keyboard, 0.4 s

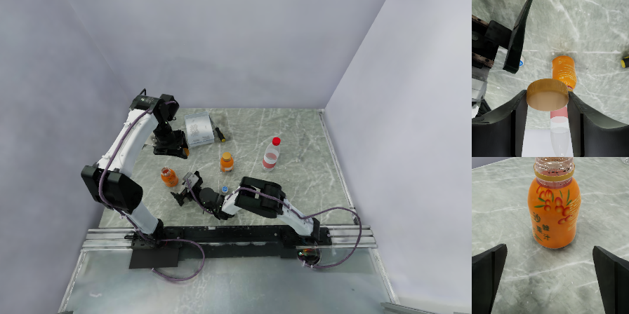R -233 799 338, -83 2 55, 55 0 83, 88. L -194 638 410, 2 100 1, -6 -1 100, 39. Camera 855, 2 85 52, 100 -2 0

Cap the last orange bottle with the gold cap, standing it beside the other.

R> a16 f5 w13 l1 L> d1 f5 w4 x16
